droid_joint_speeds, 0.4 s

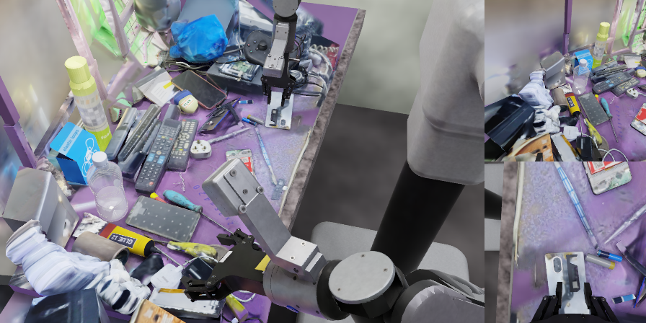R joints 70 60 -92 -100 19 35 56, 379 -197 65, 0 24 -97, 100 -3 0, 29. L joints 28 41 -57 -120 -17 56 -68, 357 428 289, 74 -31 -59, -38 -92 1, 70. Camera 233 707 818, 17 -65 -74, -97 -25 -1

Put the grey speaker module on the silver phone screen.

[-0.01, -0.24, 0.01, -0.14, 0.04, 0.44, -0.13, 0.59, 0.00, 0.00, 0.00, 0.00, 0.00, 0.00, 0.00, 0.00]
